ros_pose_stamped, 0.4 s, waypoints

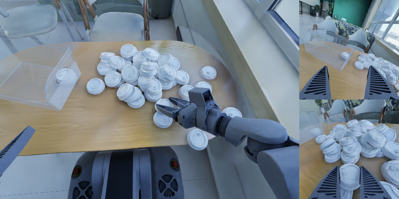R 511 -182 36, 61 50 -61, 51 -84 -18, 62. L 358 250 186, 93 -2 -35, 10 -94 32, 119. Camera 254 -87 545, 48 -5 -88, -6 -100 3
right_pose: {position: {x: 0.5108, y: -0.1818, z: 0.0365}, orientation: {x: -0.874, y: -0.204, z: -0.396, w: 0.196}}
right_gripper: {position: 0.0616}
left_pose: {position: {x: 0.3580, y: 0.2495, z: 0.1857}, orientation: {x: 0.812, y: 0.134, z: 0.559, w: 0.103}}
left_gripper: {position: 0.1189}

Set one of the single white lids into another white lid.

right_pose: {position: {x: 0.5062, y: -0.1822, z: 0.0539}, orientation: {x: -0.875, y: -0.202, z: -0.395, w: 0.194}}
right_gripper: {position: 0.0540}
